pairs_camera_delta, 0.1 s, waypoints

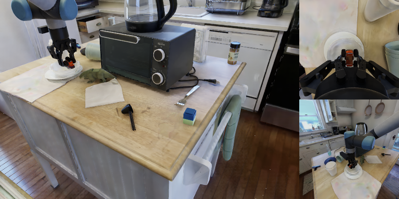R -390 -183 933, 4 83 55, 55 -48 69, 50. Camera 411, -4 -83 -55

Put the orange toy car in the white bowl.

position x=+0 y=+5 z=+2 rotation rx=-0.3 ry=-0.1 rz=+0.1 grip=-40
